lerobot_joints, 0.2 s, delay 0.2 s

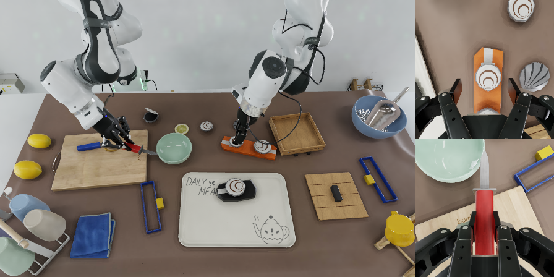R joints 26 -7 -24 -140 41 139 -99, 503 -301 104, 17 49 -86, 95 -30 1, 24. L joints -18 3 -18 -126 -14 133 82, 454 92 83, -4 -20 -98, -97 25 -1, 73. Camera 1044 -44 891, -58 3 -81, 3 100 1
{"right_j1.pos": 25.9, "right_j2.pos": -7.5, "right_j3.pos": -23.8, "right_j4.pos": -140.4, "right_j5.pos": 40.8, "right_j6.pos": 139.2, "right_j7.pos": -99.1, "right_grip.pos": 27, "left_j1.pos": -17.6, "left_j2.pos": 3.1, "left_j3.pos": -18.4, "left_j4.pos": -126.5, "left_j5.pos": -14.0, "left_j6.pos": 133.1, "left_j7.pos": 81.8, "left_grip.pos": 83}

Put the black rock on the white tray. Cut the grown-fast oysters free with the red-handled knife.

{"right_j1.pos": 22.8, "right_j2.pos": 0.4, "right_j3.pos": -28.6, "right_j4.pos": -133.8, "right_j5.pos": 46.7, "right_j6.pos": 132.5, "right_j7.pos": -110.4, "right_grip.pos": 0, "left_j1.pos": -17.2, "left_j2.pos": 1.5, "left_j3.pos": -18.2, "left_j4.pos": -127.2, "left_j5.pos": -15.3, "left_j6.pos": 131.6, "left_j7.pos": 83.9, "left_grip.pos": 83}
